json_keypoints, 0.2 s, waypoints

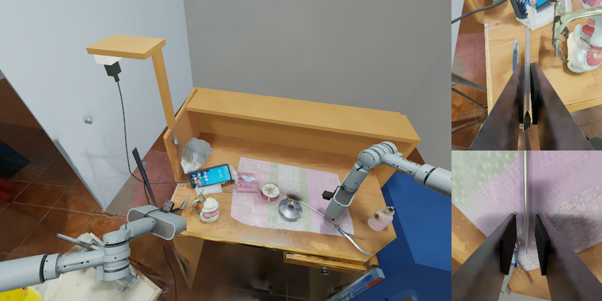R 711 -392 27, 0 0 -100, 75 -66 0, 21. L 706 170 54, 62 -25 -74, -37 -93 0, 5. Base. Camera 301 0 757, 72 0 -69, 0 -100 0
{"right": {"points": [710.3, -392.9, 146.6, 695.0, -378.7, 26.7, 726.0, -406.2, 26.6]}, "left": {"points": [631.1, 200.0, 142.6, 701.3, 158.6, 53.6, 710.6, 182.3, 53.6]}, "base": [0.0, 0.0, 0.000]}

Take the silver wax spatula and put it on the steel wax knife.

{"right": {"points": [711.3, -392.0, 141.4, 696.1, -377.9, 21.4, 727.0, -405.3, 21.4]}, "left": {"points": [634.9, 198.0, 131.6, 704.6, 159.2, 41.4, 711.9, 177.8, 41.2]}}
